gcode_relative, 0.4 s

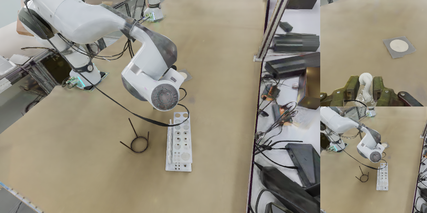R 565 -53 125, -40 65 -64, 86 51 -1, 23. Camera 841 -532 641, -35 56 -75, 90 41 -12

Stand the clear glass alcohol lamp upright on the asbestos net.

G91 G1 X0.4 Y-0.2 Z0.3 A0.0 B0.0 C0.0 S0.0
